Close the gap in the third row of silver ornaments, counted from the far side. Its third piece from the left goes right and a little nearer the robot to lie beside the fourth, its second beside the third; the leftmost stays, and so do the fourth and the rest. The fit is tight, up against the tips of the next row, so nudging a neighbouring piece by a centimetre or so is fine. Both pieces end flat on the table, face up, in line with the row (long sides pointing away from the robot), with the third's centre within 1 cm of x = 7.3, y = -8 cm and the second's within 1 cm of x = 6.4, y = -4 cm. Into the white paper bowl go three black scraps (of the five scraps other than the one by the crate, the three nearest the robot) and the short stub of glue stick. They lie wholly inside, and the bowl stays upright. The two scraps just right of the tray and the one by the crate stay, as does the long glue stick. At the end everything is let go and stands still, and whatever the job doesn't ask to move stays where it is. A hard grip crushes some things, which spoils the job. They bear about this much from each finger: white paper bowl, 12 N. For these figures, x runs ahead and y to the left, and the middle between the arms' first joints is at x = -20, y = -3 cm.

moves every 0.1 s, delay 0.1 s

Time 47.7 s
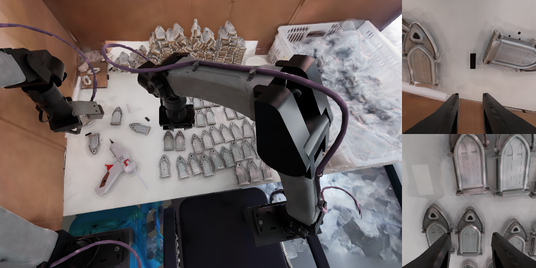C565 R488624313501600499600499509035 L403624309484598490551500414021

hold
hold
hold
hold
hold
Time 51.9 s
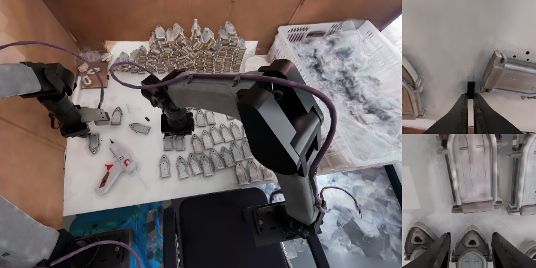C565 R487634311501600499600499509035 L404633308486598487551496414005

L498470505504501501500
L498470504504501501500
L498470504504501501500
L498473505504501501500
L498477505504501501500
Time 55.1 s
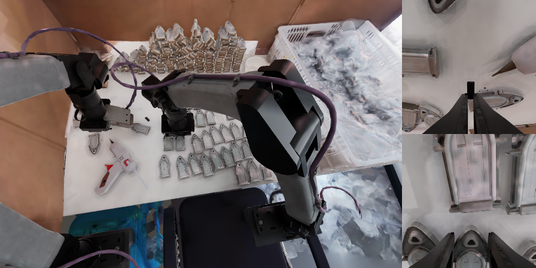C565 R488634311501600499599499510029 L426625311483598496512498401004

R507499491500492500500 L516508500502509500500
R508499489500491500500 L510510501502505500500
R509498488500491500500 L507513501502502500500
R508499490500493499500 L506511500
R506498492500494499500 L505512499
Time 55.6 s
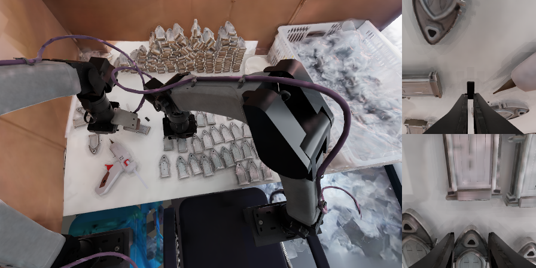C565 R489634309501600499598499517029 L430627311483599499503499400004

R506498492500494499500 L504514498
R507498491499494499500 L504516497
R508498491499494499500 L504518496
R508498491499494500500 L504519496
R507498491499494500500 L504518496
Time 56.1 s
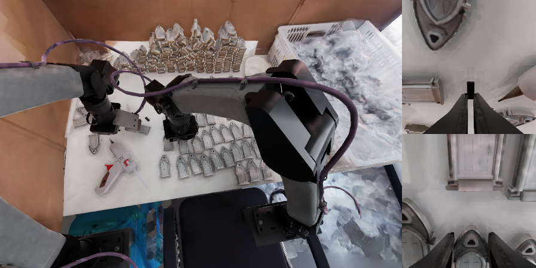C565 R490634308501600500597499522029 L431630312483599500502501400004

R506498492499496500500 L504514496
R504498494499497500500 L504511496
R504498494 L504509495
R504498494 L504509495
R504498494 L503509494
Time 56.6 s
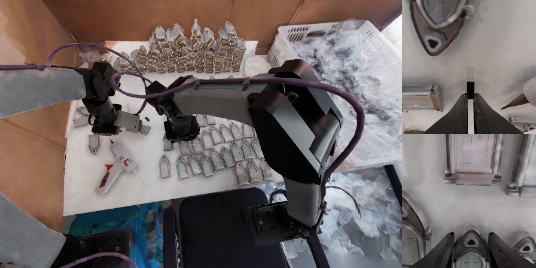C565 R491634307501600500597499525029 L431632312483599500502501400004

R503498495 L503508495
R502498497 L501505497
R501498498
R500498499
R499498500
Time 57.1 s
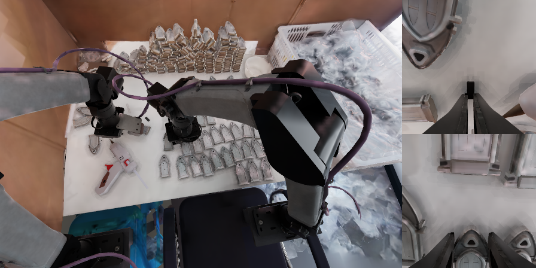C565 R492634306501600499596499527029 L432634311483599499501499400004

R499498500
R500498501
R500498501
R499498501
R499498501
R499498501
R499498501
R498498502
R498498502
R498498502501500500514 L500499500500500500516
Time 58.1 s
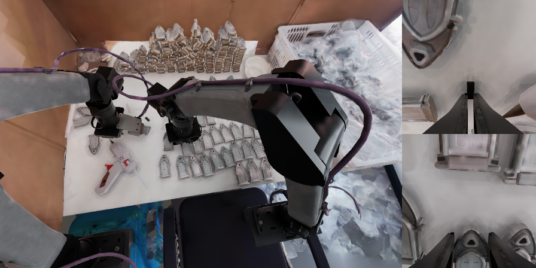C565 R492634305502600498596499527029 L432634311483599499502499400004

R498498502501500501506 L500499500500500500516
R498498502 L500499500500500500511
R498498502
R498493502 L500494500
R498489502 L500490500
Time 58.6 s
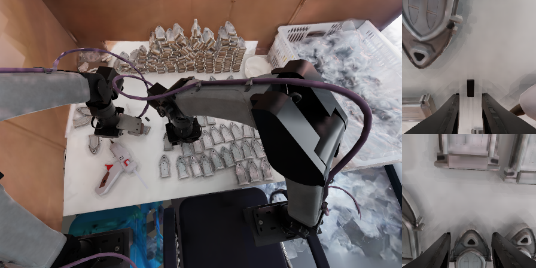C565 R492634305502600498596499527035 L432634311483599499502499400020

R498479502 L502478500
R498470502 L504467501
R491469506503497501500 L503459499504495498500
R484472510504493502500 L501454496508489496500
R476483515506488502495 L497455489509482493505
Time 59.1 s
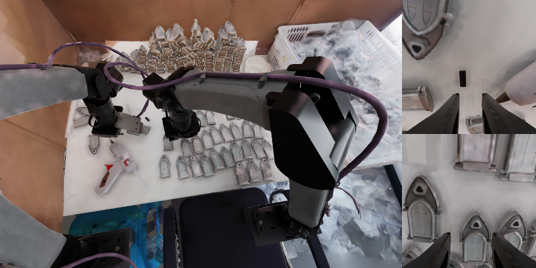C565 R489625307499600501596501528035 L432628309483598497503497400020

R472493518508485502495 L496459483509478491505
R470503521509483501493 L494465477508475489506
R469513522509482500495 L494467476508474489500
R467516525510481500493 L496467478509474488505
R465514527511480501500 L497466479510474488500
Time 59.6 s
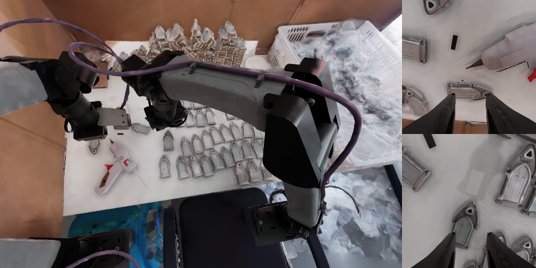C565 R477618313490599510589504545025 L429615302490599504530507405028

R462514528512481503500 L497467479510474488505
R461516529512481503500 L497468479509474488500
R461521528511481503500 L497468480509474488505
R461526529511481503500 L497468480509474487500
R473524521508487502500 L497468479509474487505
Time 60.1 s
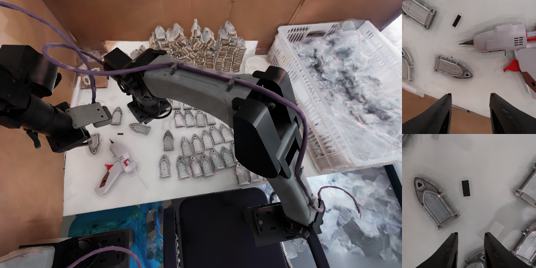C565 R462619322481596519576503565022 L426604294498599513559512420034

R484520513506492501500 L497468478510474488500
R492515507504496500500 L498469478510474488505
R494513506503498500500 L498469478510474488500
R496514506 L498470479509474487505
R497514506 L497470480509475487500
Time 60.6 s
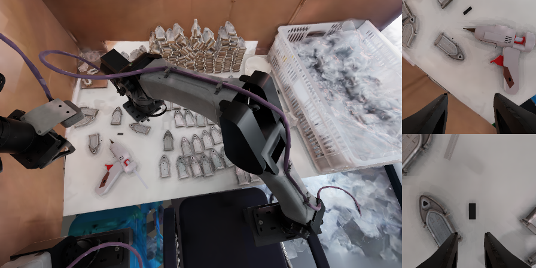C565 R458621325477595522570501571022 L422591283503597525585511449042

R498514505 L500478487507483490500
R499513503 L501478489508484491500
R500508501 L501477491508485492500
R500502501 L498475492509485493500
L500478496509489495500
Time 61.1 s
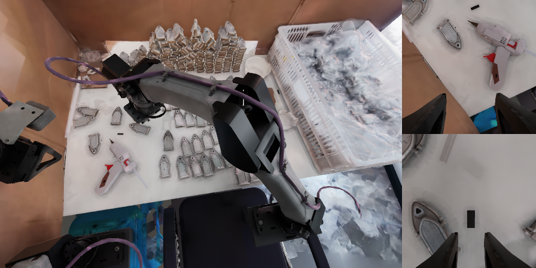C565 R457625327477595523570499572022 L421587277505596529595505468043

L500478499509491495507
L500479500509492496507
L499478500509492496500
L500478500509493497500
L499479500509494497500
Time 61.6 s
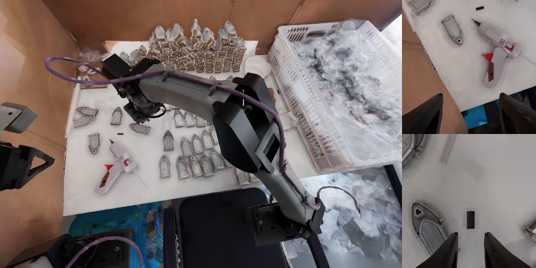C565 R457625327477595523570499572022 L420583274505594533598502480050

L499479500509494497500
L499480500509494497500
L501481502509496498500
L501484504508498499500
L501485506508499500500
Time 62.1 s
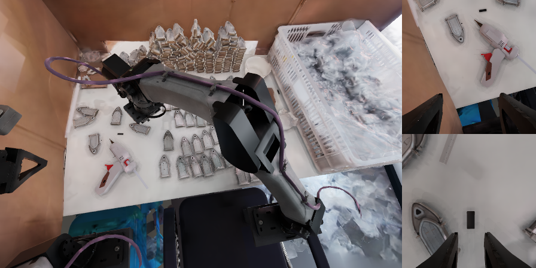C565 R457625327477595523570499572022 L420581272505594535599499488050

L500486507508499500500
L500486507508500500500
L500486507508500500500
L500487506507500500500
L500491505505500501500
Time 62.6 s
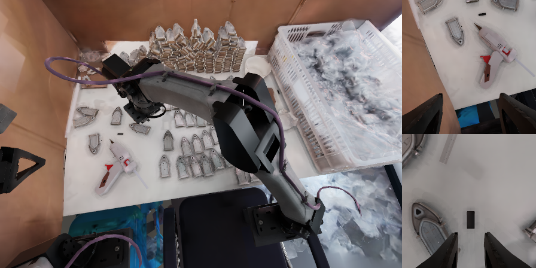C565 R457625327477595523570499572022 L420579272505592538599499489050

L500496504
L499499503
hold
hold
hold
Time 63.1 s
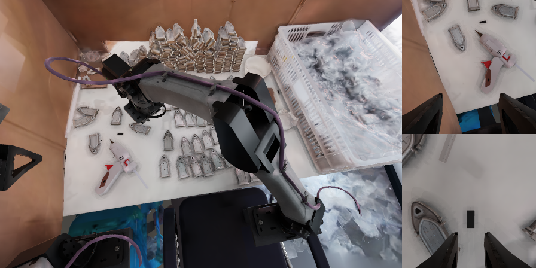C565 R457625326478595523570499572022 L420577273505591542599500489050

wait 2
R496510504
R493520508
R493525508
R495528505
R497520503
R497513503
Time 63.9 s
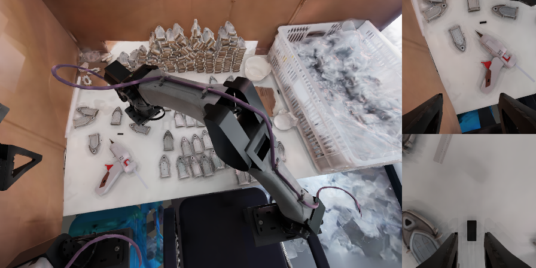C565 R456631327478595522570499572022 L420577273505591542599500489050

R498513502
R500515501
R500516500
R501517500
R501516500
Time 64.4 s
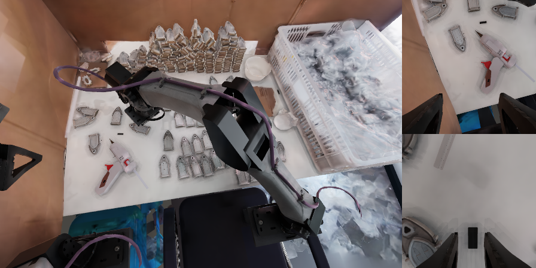C565 R455632328477594523570499572022 L420577273505591542599500489050

R502515500
R501513500
R501512499
R501512499
R502512500
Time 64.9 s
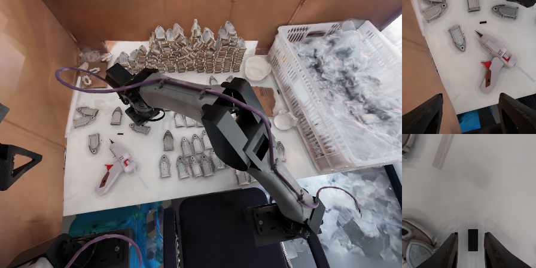C565 R455633328477594523570499572022 L420577273505591542599500489050

R502511500499500499495
R501508499499499500495
R501506499499499499492
R501506498499499499492
R503506498499500499493
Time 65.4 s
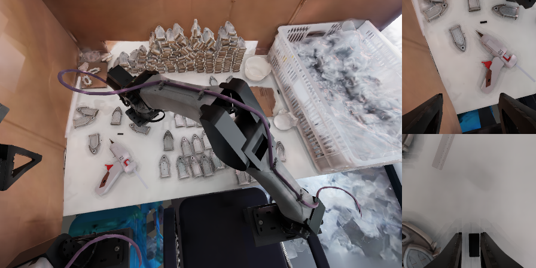C565 R454634328476594523569500572013 L420577273504591542599500489050

R503506499500500498495
R504502499499500498495
R504497499499500498495
R505489498499500498495
R506482497499500498495
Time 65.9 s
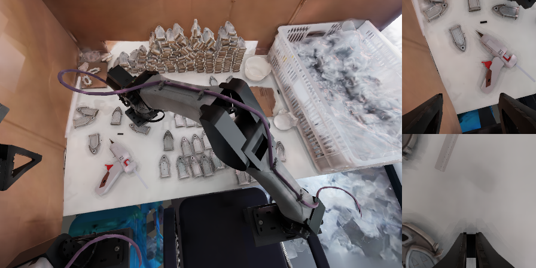C565 R454634328475594523569501572008 L420577273504591542599500489050

R507471495500500498506
R508459494
R507459495
R505460498
R501460502502501502500
R498460504503501503500
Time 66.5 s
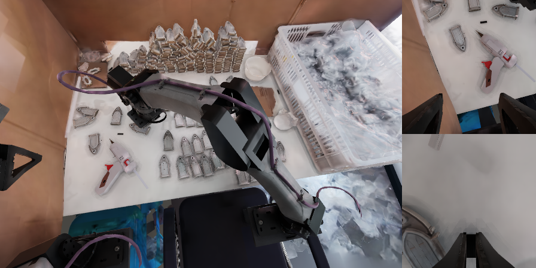C565 R457634325481596519569500572008 L420577273504591542599500489050

R496461505504501504500
R495463505504500505500
R495466505504500505500
R495471505504500505500
R496482503503500503500
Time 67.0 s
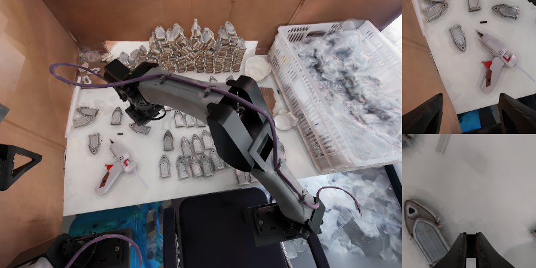C565 R457627326479596521569500572008 L420577273504591542599500489050

R499495501
R500504500
R501507500
R501507500
R500506500
R500506500
R500506500
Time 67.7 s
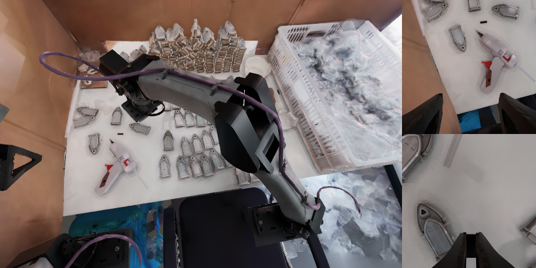C565 R456622327477594523569500572008 L420577273504591542599500489050

R501507499
R501508499
R501508499
R514502504499503499500
R528495508500505500500
R537489511500507500500
R541475517503508503500
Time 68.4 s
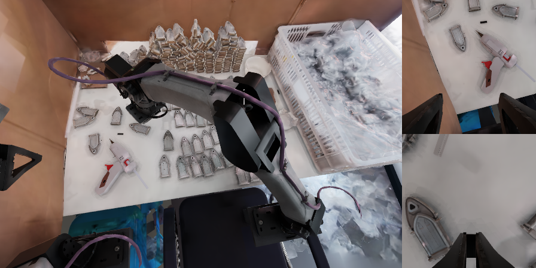C565 R461627326481596520571499571008 L420577273504591542599500489050

R535460523506508506500
R533459521507508507500
R533467519506508506500
R537476517505508505500
R538480516505508504500
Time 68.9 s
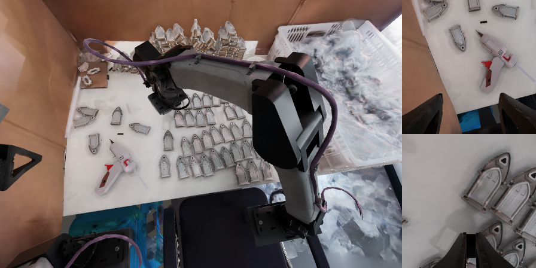C565 R478621333483596524578498562008 L420577273504591542599500489050

R538480518505508504500
R538479519506508505500
R536478518506508505500
R538480517506508504500
R538480518506507504500
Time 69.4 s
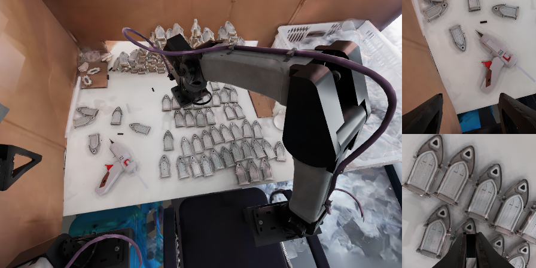C565 R495619339486595527585498552008 L420577273504591542599500489050

R537481516506507504500
R539481517506507504500
R538481516506507504500
R537482516506507504500
R537482515505507504500
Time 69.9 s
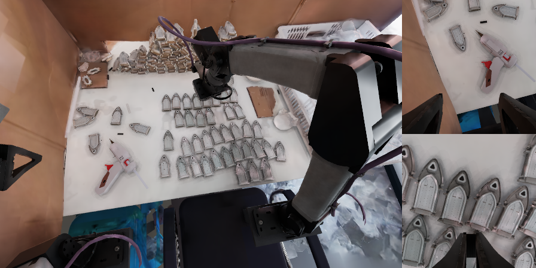C565 R512618345489594531591498542008 L420577273504591542599500489050

R538483515505506504500
R537483514505506504500
R537483514505506504500
R537483514505506504500
R535483513505506504500
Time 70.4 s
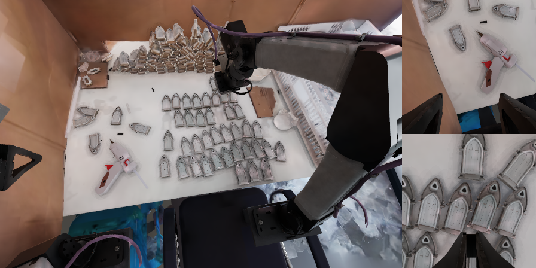C565 R529616352493594534595497530008 L420577273504591542599500489050

R536484513505506504500
R537483513506506503500
R536484513506506503500
R536483513506506503500
R536483514505506504500
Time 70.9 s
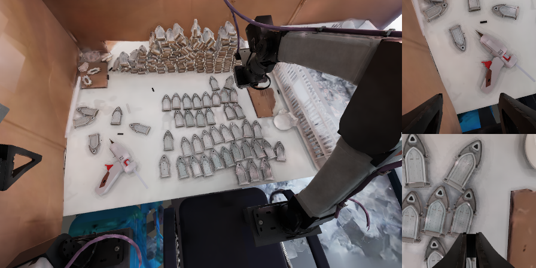C565 R546615357496593536598497519008 L420577273504591542599500489050

R535482515506506504500
R534483521506506503500
R532484526506506503500
R529488528505505503500
R524499530502503503500
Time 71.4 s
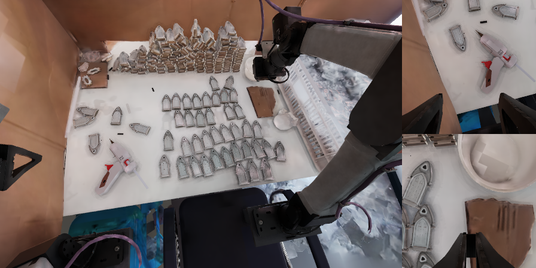C565 R562611365499591541600497508008 L420577273504591542599500489050

R518506528
R508505521
R502504518499498502500
R500501516499498502500
R500501518
